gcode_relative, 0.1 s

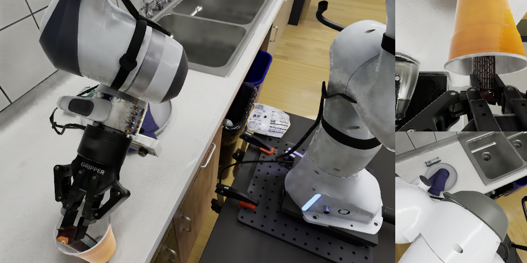R 376 352 217, -1 82 -57, -100 -3 -2, 23. Camera 129 420 625, 28 -61 -74, -91 -41 0

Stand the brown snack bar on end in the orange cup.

G91 G1 X0.0 Y0.0 Z0.0 A0.0 B0.0 C0.0 S0.0
